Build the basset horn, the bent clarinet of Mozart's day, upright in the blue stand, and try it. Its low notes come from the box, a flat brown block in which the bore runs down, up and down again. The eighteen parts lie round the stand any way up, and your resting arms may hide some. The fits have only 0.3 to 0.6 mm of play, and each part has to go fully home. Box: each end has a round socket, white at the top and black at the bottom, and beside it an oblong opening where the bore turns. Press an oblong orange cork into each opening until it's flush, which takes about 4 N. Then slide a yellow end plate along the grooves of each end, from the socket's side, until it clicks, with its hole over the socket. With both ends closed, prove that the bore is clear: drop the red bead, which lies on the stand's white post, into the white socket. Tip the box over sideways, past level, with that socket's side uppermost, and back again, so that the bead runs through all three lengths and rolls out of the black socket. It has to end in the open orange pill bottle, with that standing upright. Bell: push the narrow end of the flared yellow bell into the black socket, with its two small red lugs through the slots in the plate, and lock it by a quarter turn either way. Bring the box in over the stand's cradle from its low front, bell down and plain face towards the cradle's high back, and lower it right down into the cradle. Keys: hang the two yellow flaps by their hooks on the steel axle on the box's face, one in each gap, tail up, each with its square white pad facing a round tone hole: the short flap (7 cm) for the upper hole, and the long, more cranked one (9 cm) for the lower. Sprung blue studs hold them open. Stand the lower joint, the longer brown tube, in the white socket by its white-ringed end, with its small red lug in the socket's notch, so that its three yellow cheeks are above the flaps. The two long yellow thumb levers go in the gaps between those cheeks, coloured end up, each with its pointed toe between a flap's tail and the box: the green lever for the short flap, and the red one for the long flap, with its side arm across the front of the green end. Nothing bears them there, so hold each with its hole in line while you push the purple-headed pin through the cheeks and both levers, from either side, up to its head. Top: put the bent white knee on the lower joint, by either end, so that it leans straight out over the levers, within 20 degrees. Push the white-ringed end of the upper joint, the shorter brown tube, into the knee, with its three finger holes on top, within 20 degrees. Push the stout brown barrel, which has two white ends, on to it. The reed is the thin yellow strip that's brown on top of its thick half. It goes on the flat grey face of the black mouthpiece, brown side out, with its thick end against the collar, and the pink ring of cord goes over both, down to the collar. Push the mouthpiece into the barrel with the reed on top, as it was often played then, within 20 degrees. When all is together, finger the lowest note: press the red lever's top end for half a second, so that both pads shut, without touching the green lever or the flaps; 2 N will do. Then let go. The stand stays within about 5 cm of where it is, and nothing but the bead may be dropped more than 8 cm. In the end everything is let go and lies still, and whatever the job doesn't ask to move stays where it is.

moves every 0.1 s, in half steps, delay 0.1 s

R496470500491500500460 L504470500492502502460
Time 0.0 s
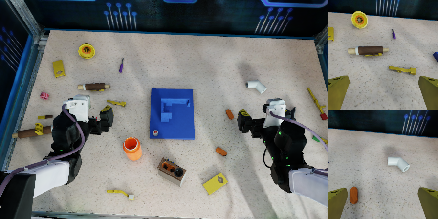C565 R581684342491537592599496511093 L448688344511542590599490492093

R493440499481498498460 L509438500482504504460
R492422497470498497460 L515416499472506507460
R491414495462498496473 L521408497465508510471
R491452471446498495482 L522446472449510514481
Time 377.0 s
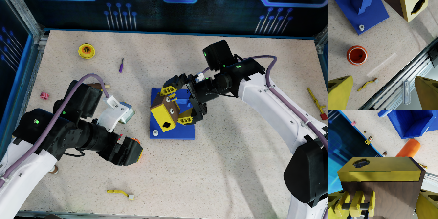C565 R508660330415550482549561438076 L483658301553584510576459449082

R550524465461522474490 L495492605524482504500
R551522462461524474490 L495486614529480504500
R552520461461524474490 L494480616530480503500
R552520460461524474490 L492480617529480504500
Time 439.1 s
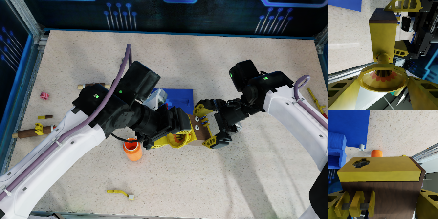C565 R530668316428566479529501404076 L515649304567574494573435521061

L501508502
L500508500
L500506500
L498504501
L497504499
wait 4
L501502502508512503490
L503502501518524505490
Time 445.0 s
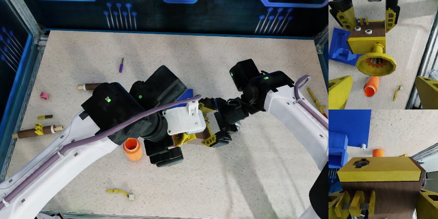C565 R530668317427565480527501404076 L510645303537592512525502403084

R500502496 L502480508504498494500
L503484505502498495500
L502490504
L500494500
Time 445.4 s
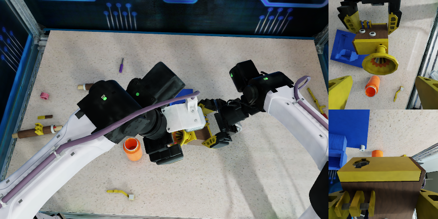C565 R530669317427565479527500404076 L510642304539591513526503403084

hold
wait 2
R500506496513492496490
R498514492527486491490 L501498497498498501500
R497518490540480485490
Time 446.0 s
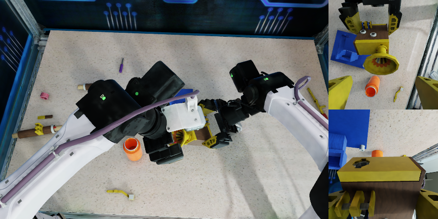C565 R530669316428566480529502404076 L510642304539591513526503403084

R496518495546476485490
R496518506549478486490 L493526517488498499500
R500520513548480484490 L484550532477496498500
R500520518540484487490 L482558537475496499500
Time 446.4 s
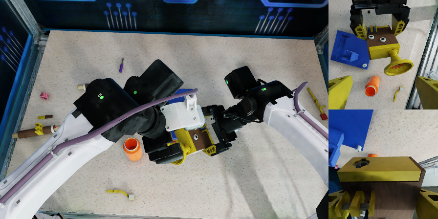C565 R529671312435574484540516410076 L509641304540591512527501404084

R500516522539484488490 L479578539470498497500
R498516523539484488490 L479588535466502494500
R498514523539486488490 L479582535468500489500
R496512524542484486490 L476578543470500483500
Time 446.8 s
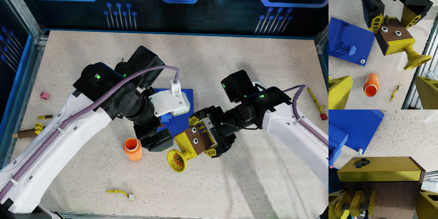C565 R529673312440579490549527417076 L503649311541591502534486407084

R495510527545484487490 L477576540469500477500
R495508531541486489490 L481566534474500477500
R494508534545486487490 L475566532474498475500
R494508538547486486490 L470566530475496470500
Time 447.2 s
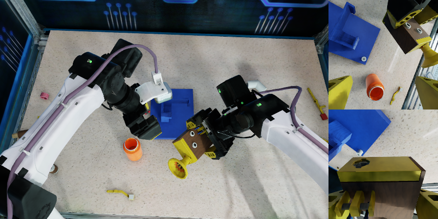C565 R529674311445583497558536427076 L497658319549587492538470413084

R493506537543488488490 L477556522478498473500
R493502541548488488490 L470558525476494469500
R492500548552486488490 L466556525476492465500
R493498546544490490490 L477546516482496471500
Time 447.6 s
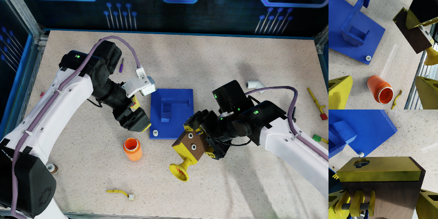C565 R528676312449586506566543439076 L490665325560579487540457419084

R490494549548488490490 L471544514483494470500
R488492553554488487490 L477538511485494469500
R486490553561486484490 L487532502488498475500
R482486560566486484490 L495528498491500482500
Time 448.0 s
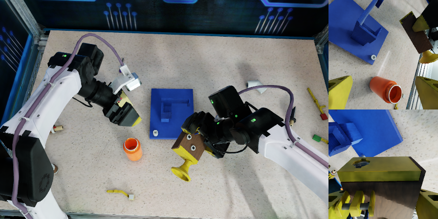C565 R528678313453587515574548452076 L484669329570570487539446425084

R483478566568486485490 L506522490495504489500
R483474570570488484490 L510520489494504492500
R481466571571490486490 L509520487495504494500
R479460572573492485490 L509520487493504495500
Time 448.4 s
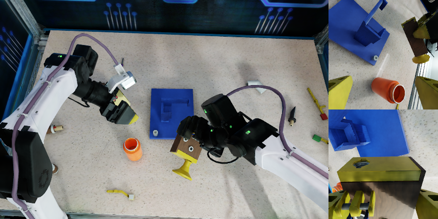C565 R526679315457586529582550473076 L483670330573567488538445426084

R478454570574494487490 L506518488494504496500
R477448573575496486490 L505512496
R478442570576498488490 L503508496
R478434570579500489490 L501504497
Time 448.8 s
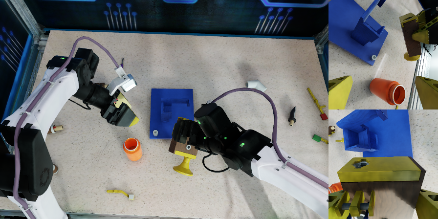C565 R523679317461581544588546493076 L483672329574565485536442427084

R479426568579502489490
R479418568580506490490
R480410565581508492490
R482404560581512492490
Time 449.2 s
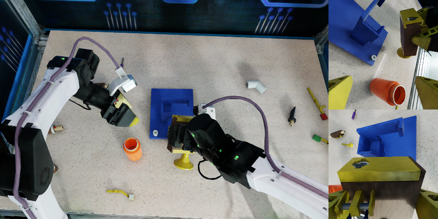C565 R521677319464571560592537511076 L483672329575565485536442427084

R486400553581514494490
R488394548582518496490
R493390541581522497490
R498384537580528499490
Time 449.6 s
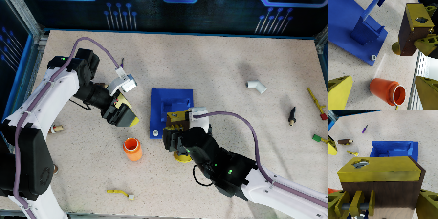C565 R518673321467556576594523525076 L483672329575565485536442427084

R500382529578532500490
R505388520577538503490
R508406512572544503490
R509426505568548503490
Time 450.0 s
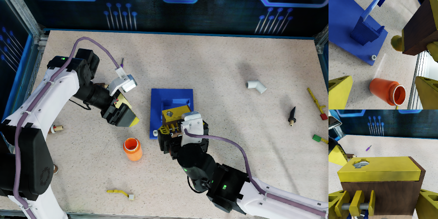C565 R515664320471534590596508528076 L483672329575565485536442427084

R511456504559554503490
R517474503551558504490
R525472506539552512490
R533464517529542519490
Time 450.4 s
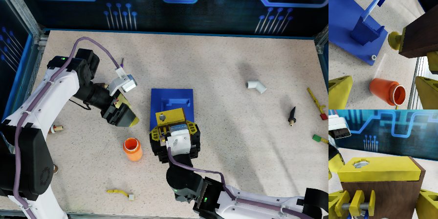C565 R511664319484513598598492517076 L483672329575565485536442427084

R536456525520534524490
R531462527516526523490
R523474529511522519490
R520480533509520518490
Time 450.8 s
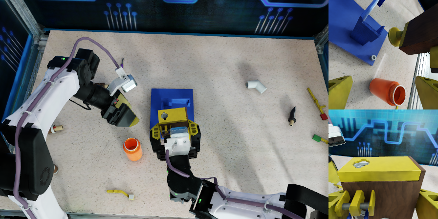C565 R513661320491505599599493509076 L483672329575565485536442427084

R516482532509518518490
R511482532509516518490
R506480526509514518490
R503478521509514518490
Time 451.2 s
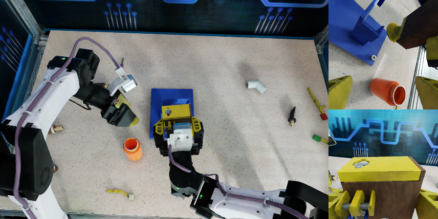C565 R515661323495505600600493506076 L483672329575565485536442427084

R501478515509512518490
R501480515509512518490
R501480515509512518490
R501480515509512518490
